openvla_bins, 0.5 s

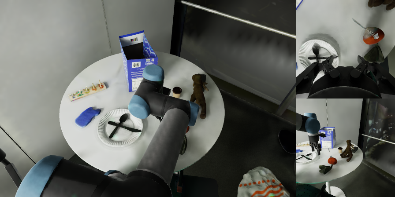R 19 101 937, 0 67 75, 89 34 -30, 85. Camera 870, 0 -67 -75

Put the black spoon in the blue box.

45 140 140 128 128 128 255
